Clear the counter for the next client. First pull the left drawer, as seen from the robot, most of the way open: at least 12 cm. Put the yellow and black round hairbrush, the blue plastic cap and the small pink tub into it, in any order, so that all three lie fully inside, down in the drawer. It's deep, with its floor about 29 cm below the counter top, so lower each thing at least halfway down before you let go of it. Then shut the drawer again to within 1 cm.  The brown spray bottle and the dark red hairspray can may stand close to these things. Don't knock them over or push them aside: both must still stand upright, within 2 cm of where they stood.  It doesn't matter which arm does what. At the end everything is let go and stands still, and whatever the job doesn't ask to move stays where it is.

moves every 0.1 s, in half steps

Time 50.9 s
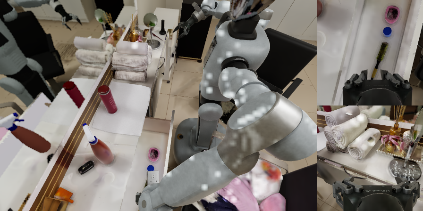C555 R532667528424561479475502597102e670626506 L487705267474595516596524513034e559565280

L582442498522440524500
L588472500528440521500
L584484496528442523500
L586512498534444521500
L586526496538444520500
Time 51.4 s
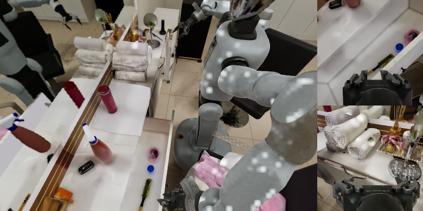C555 R532667528424561479475502597102e670626506 L506699265444581517568532566034e576557283

L574548497540444520500
L562558500540446518500e548570453
L535570507540454514500e543586448
L511576505537458513500
L487570509525470510500
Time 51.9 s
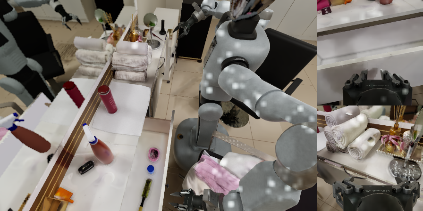C555 R532667528424561479475502597102e670626506 L514714265426566514528512595034e583574273

L479562508515482505500
L472532505508492501500e519542484
L476512504e538522494
L476498500
L478502506
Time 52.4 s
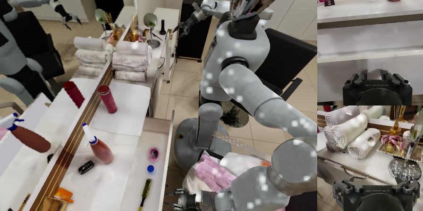C555 R532667528424561479475502597102e670626506 L509720266425565512522507597034e585582270

L469500507
L457498512e524518496
L443496515e524524494
L439492516
L441496516
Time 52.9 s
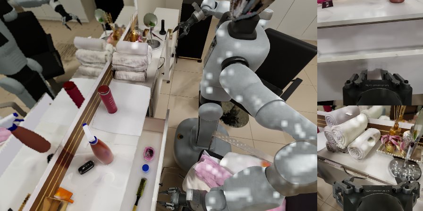C555 R532667528424561479475502597102e670626506 L500720267425565512522507597034e587585269

L443498515
L441498516
L443498515
L443496515
L443496515
